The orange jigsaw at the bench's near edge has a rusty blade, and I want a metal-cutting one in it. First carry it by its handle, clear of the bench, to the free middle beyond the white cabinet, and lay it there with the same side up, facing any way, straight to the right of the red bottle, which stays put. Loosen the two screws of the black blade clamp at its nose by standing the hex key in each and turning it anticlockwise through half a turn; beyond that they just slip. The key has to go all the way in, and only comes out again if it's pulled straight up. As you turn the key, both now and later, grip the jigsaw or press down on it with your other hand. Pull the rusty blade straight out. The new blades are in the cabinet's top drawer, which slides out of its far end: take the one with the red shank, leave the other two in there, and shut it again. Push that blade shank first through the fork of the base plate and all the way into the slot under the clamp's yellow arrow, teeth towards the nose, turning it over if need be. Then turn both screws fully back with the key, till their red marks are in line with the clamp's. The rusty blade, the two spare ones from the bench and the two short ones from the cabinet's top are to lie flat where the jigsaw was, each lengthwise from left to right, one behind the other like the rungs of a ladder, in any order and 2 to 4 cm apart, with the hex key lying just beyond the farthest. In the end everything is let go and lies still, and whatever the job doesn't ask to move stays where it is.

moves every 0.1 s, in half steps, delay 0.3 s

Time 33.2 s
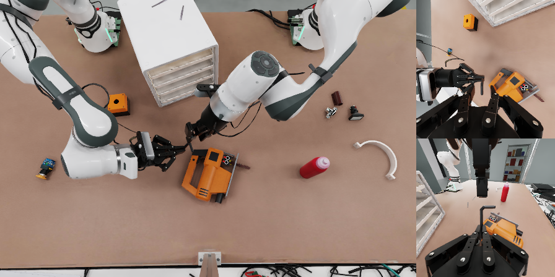C570 R477708313582549529533501406008e367628390 L488688316453587483582550529044e609614403

hold
hold
hold
hold
hold
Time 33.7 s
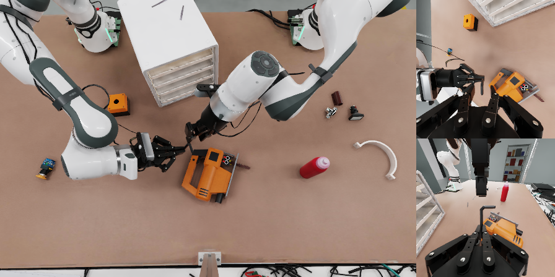C570 R477708313582549529533501406008e367629390 L488688316453587483582550529044e609614403

L496506498500500500486
L492512497500500500486
L483524492500500500486
L474536489
L474534487
L468538484
L465534480
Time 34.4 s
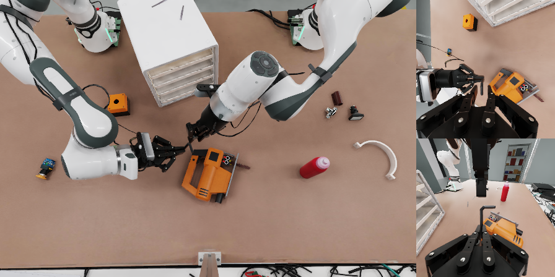C570 R477709313582550529533501406008e367629390 L488690316454587483582549529030e609615403

L463530474
L463528474
L463526474
R502496502 L465526474
R506494503 L465528476
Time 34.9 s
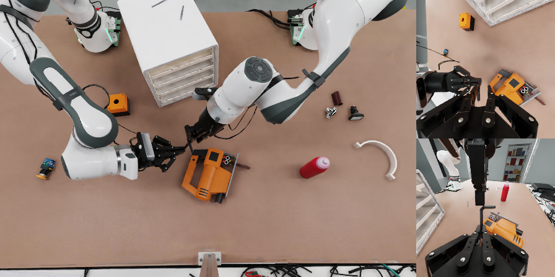C570 R477709313581550529534500406008e367629390 L486695317455588484583548528030e607617402

R509492505 L465528476
R511490505 L465530476498496504500
R511490505 L467528476498496504500
R513488506 L467528478500496504500
L471524479501496506500
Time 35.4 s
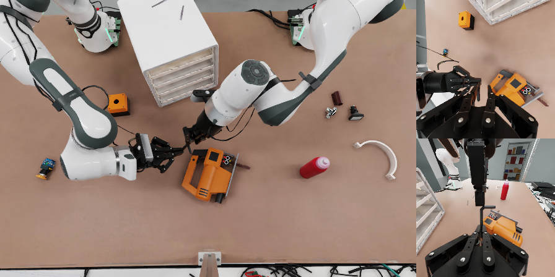C570 R475710312581551529533501406008e367629390 L485696316455588484583548528030e606619401

R489506493 L473516479501496506500
R485510492 L477510479498496504500
R485510492 L477506481
R489506493 L480504482
R494502497 L484502488
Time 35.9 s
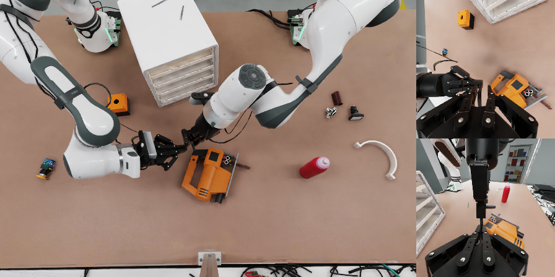C570 R478708314581550530535500406008e367629390 L484699315454588485583548528030e604621400

L491502491
L497500494
L502498498
L504496502
L504496503
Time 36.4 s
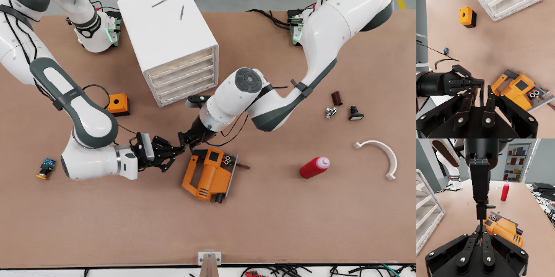C570 R477709313581550529534500406008e367629390 L481700313453587484582550528030e602624399

L504498503
L504498503
L504498503
L504498503
L504498503
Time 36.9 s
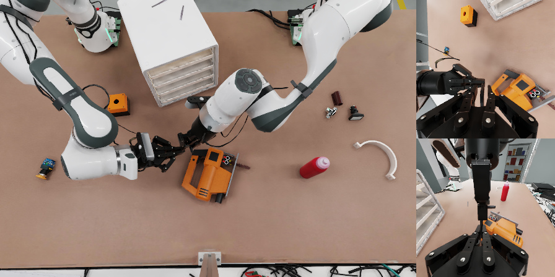C570 R477709313582550529533501406008e367629390 L480700313453587483582550529030e602624399

L504498503
L505498505500500500470
L505498507500500500470
L505498507500500500470
L505498507500500500486
L505498507500500500490
L505498507500500500490
L505498505500500500490
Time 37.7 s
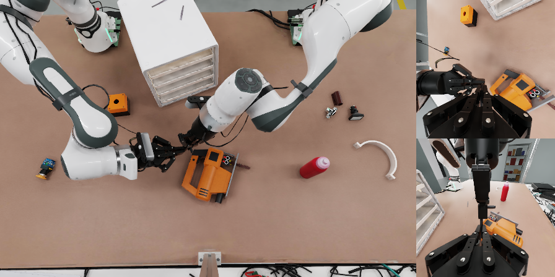C570 R477709313582550529533501406008e367629390 L481700313453587483582550529010e602624399

L503500506
L502500504
hold
R498502496
R498502496
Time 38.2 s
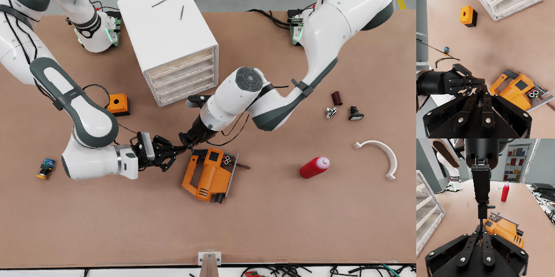C570 R477708313582550530534501406008e367629390 L481700313453587483582550529010e603623400

R498500496
R498500496
R498502496
R498502496
R498500496
R498500496
R498500496
R498500496498500500533
R498500496498500500533
R498500496498500500532
R500500502498498500520
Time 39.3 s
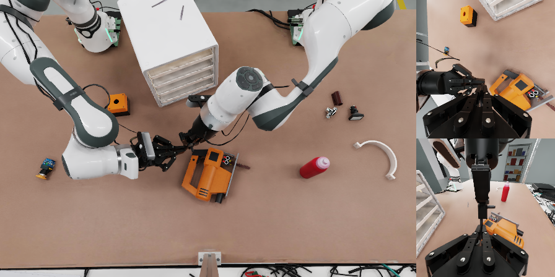C570 R477709313582550530534501406008e367629390 L481700313453587483582550529010e603623400

R507500507498498500507
R509500509
R509500509
R509500507
R505500505
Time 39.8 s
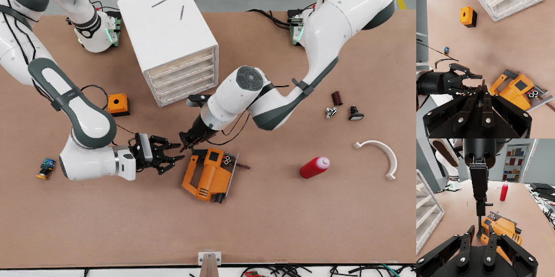C570 R476709312582550528533500406040e366629390 L481699314453587483582550529010e603622400

R502500504
hold
hold
R496500500
R494500499
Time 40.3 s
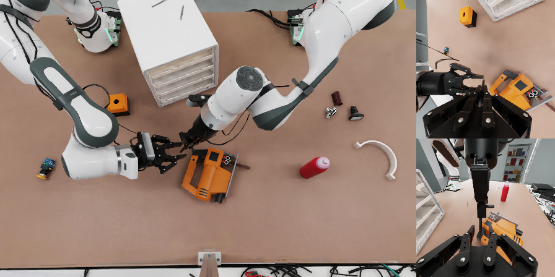C570 R477708313582550529533500406040e367628390 L481700314453587483582550529010e603622400

R479490494
R464480488
R451472478503504506500
R442468473506508513500 L502500498
R457478465512526533500 L520500496505494493490
R477490458518542552500 L537500493508490487490
R500514452516558567500 L568502492515480478490
R518530447513568575500 L587502489519472472490
R525546445509578573500 L602508492520466467490
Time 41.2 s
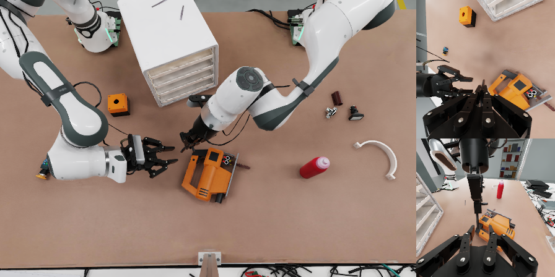C570 R469704306579557521522505403040e369624393 L483700314456588484583547531010e603622400

R525558443504584568500 L606512493520464465490
R521572441499582559500 L602524498520464463490
R517586440496580551500 L597534500520464463490
R522596445494560537500 L587544502518464466490
R529604444495542525500 L579552502516466468490
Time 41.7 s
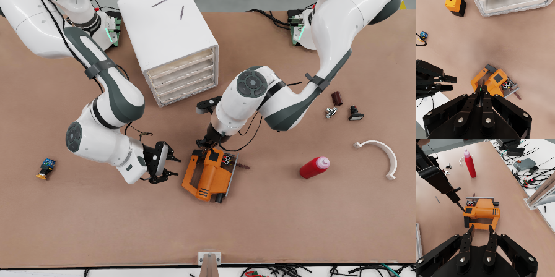C570 R474711295550586493470510405040e385619399 L503703313478597491584524550010e604620401

R532598452497524512500 L556558499511472476490
R529590454497512508500 L534564498508480483490
R519564461498506504500 L509558495505486491490
R516540470498504504500 L497550492502490496490
R515524478 L489534491500492500490
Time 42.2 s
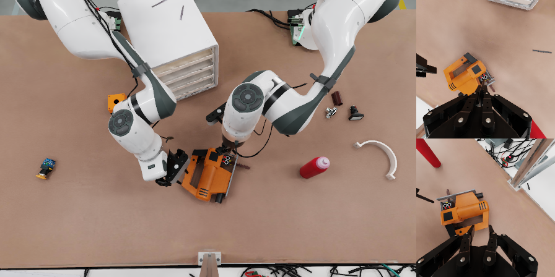C570 R476724290533592480445502417040e398624401 L520711314499600499576501565010e602620402

R514518484 L489520489498494500490
R513520488 L488510487496496500490
R511522491 L488506487496496500490
R511520493 L488506487496496500490
R513510490 L488508487
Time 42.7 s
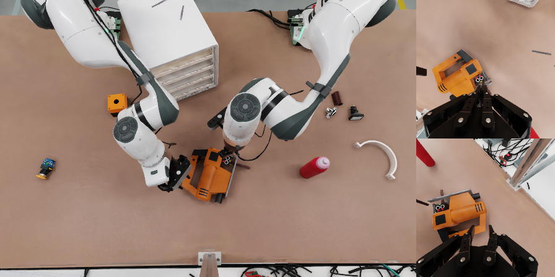C570 R477727287532592479444501417040e400630399 L521717315500600502575498566010e601623401

R511496489 L489508489
R507488491 L489508491
R501484494 L491506493
R498488498 L495504495
R496496502 L500502496
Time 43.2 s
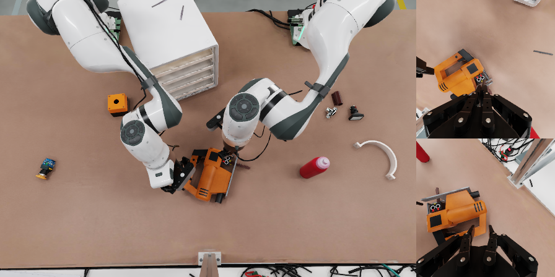C570 R479731287531593479443500418040e401633398 L520717314501600501574499567010e600623400

R495500505
R495502505
R495502505
R495502505
R497502504
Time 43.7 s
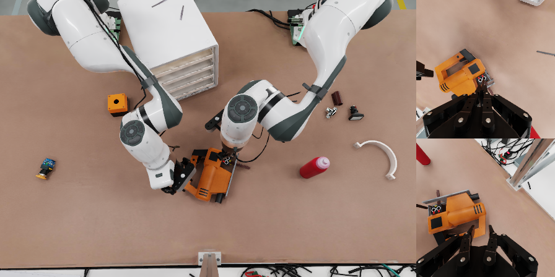C570 R479730286531593479443500418040e401633398 L519718313500600500574500568010e599624400

R497500504
R497498504
R498498504
R498496502
R498496502
R498494502
R498494502
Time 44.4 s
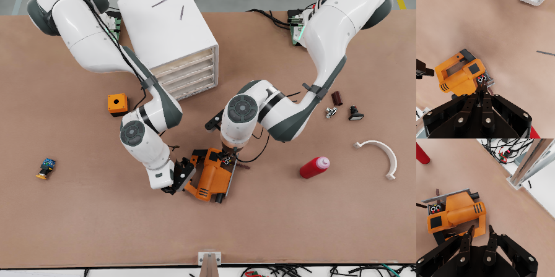C570 R479730286530593479443500418040e401633398 L519718313500600500574500568010e599624400

R500504502
R502512500 L502502502
R506534497 L502506502
R511548493 L500512502
R513546490 L500512502
R518550484 L500516502
R524548479 L500518502
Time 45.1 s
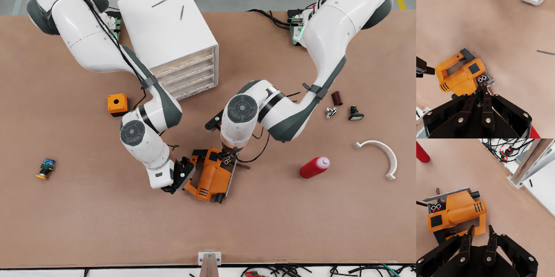C570 R478732288530593480443501418040e401634398 L519718313500600500574500568010e599624400

R527544477 L500518502
R529538474 L500516502
R531536474496502497500 L500516500
R529532474496502497500 L500516500
R529532474496502497500 L500516500
